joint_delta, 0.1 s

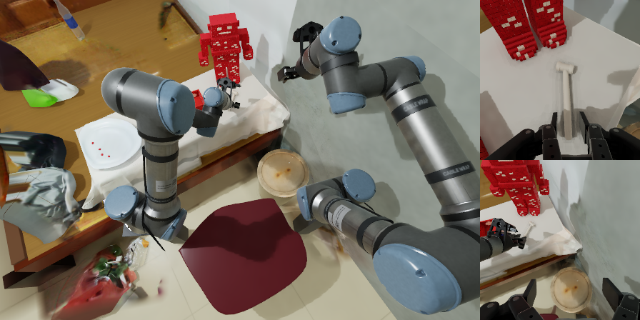R joints 102 -124 117 -111 -93 6, 333 -208 391, 47 4 -88, 9 -100 0, 88. L joints -115 -121 -121 5 93 -4, 524 23 31, 52 -19 -83, -35 -94 0, 33. Camera -237 20 1007, 42 -3 -91, -7 -100 0

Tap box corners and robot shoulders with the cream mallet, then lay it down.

R500500500500500500501 L499613500387501499527
